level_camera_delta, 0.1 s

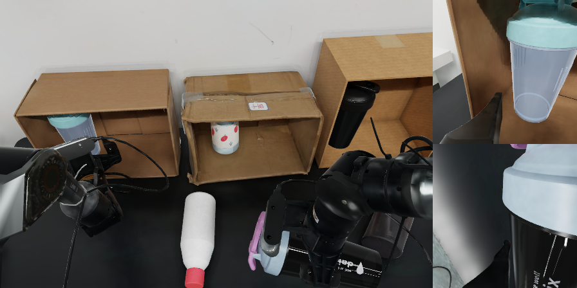R 148 528 241, 2 100 7, 24 -8 97, 81. L -319 544 500, -45 19 87, 89 0 46, 93. Camera 635, -2 73 68, 100 3 0

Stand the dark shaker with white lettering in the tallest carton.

R533473518513512505482 L508495479498503498501
